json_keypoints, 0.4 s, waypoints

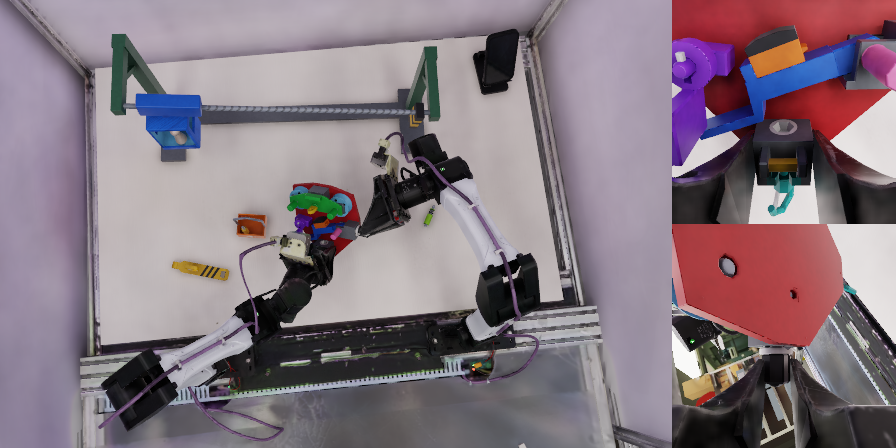R 246 -71 221, -20 90 -37, -3 -39 -92, 20. L 227 21 148, 82 -47 -34, -35 -86 36, 38. Camera 40 21 1391, 19 -3 -98, -10 -99 1
{"right": {"points": [270.4, -179.8, 265.5, 246.6, -63.5, 238.8, 245.5, -78.9, 202.3]}, "left": {"points": [128.8, 77.5, 188.4, 216.7, -3.8, 158.4, 236.7, 46.3, 137.3]}}

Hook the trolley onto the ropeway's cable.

{"right": {"points": [264.6, -166.7, 288.3, 241.4, -64.2, 229.6, 248.0, -74.0, 213.4]}, "left": {"points": [128.4, 78.0, 186.0, 222.6, 13.2, 148.4, 229.6, 30.5, 141.2]}}
